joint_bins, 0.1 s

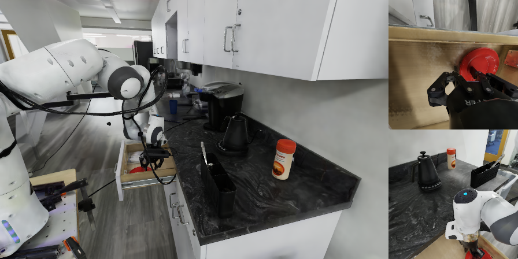R joints 10 66 23 -95 -29 147 -27, 485 346 72, -17 4 -99, -95 28 17, 46. Camera 202 -582 710, 49 79 -37, 85 -53 2

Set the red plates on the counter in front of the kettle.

128 128 128 128 128 128 128 18
